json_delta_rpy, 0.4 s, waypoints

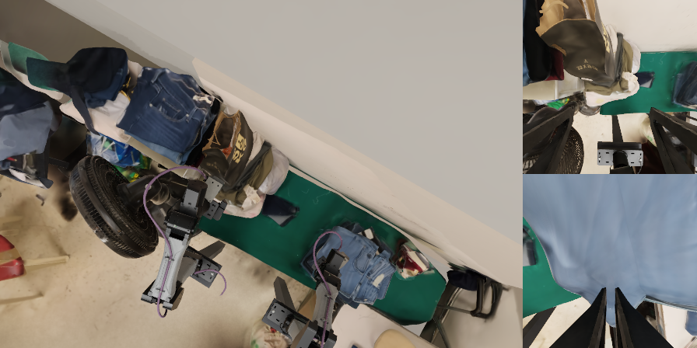R 260 -247 214, 15 -15 -98, -27 -96 11, 9. L 274 275 500, 45 -1 -89, -1 -100 0, 90. Camera 295 92 1698, 11 6 -99, 51 -86 0

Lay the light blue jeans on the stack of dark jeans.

{"right": {"position": {"x": -17.6, "y": 4.6, "z": -25.4}, "rotation": {"roll": 0.9, "pitch": 4.1, "yaw": 0.6}, "grip": 0.00}, "left": {"position": {"x": -0.1, "y": -0.1, "z": 0.0}}}
